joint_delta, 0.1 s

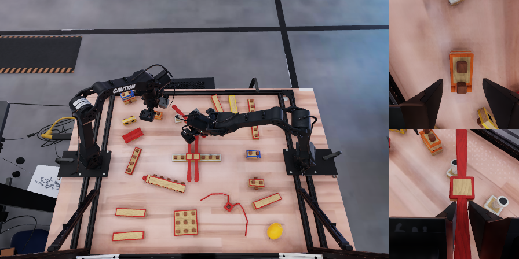R joints -10 116 82 -22 22 29, 155 18 91, 47 44 -77, 68 -73 0, 13. L joints 44 112 81 -60 0 58, 246 206 60, 0 0 -100, -97 25 0, 49. Camera -301 15 1024, 42 0 -91, -1 -100 0

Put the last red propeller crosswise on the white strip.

R527501506470533564487 L500500500500500500501
